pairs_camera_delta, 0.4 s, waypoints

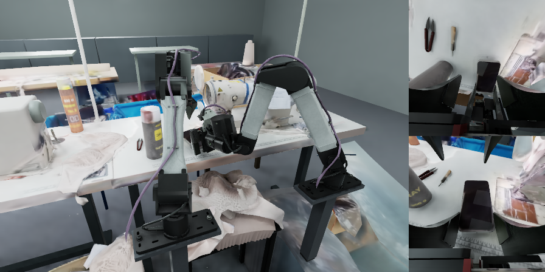R -17 25 925, -54 -21 81, 82 -33 46, 77. L -106 -75 953, -20 72 67, 80 -27 53, 86. Camera 480, 0 -89 -46

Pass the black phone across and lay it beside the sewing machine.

R: position x=-40 y=-36 z=+2 rotation rx=+2.4 ry=-4.1 rz=+4.9 grip=-41 | L: position x=+0 y=-1 z=+0 rotation rx=+0.2 ry=-0.1 rz=+0.1 grip=+1
